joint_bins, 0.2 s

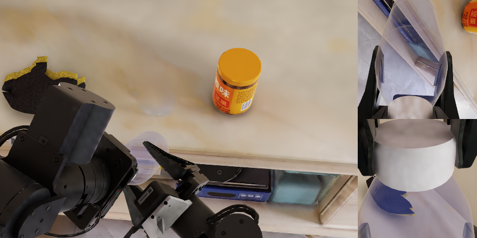R joints 33 79 22 65 -12 -32, 306 20 130, 70 70 13, 54 -63 56, 59. L joints -32 77 88 -66 4 -80, 271 36 182, 46 -36 -81, 58 -57 58, 28. Camera 13 -14 751, 51 -4 -86, -1 -100 4

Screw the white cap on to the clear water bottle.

128 129 128 131 128 128 146 129 127 127 129 129 129 62
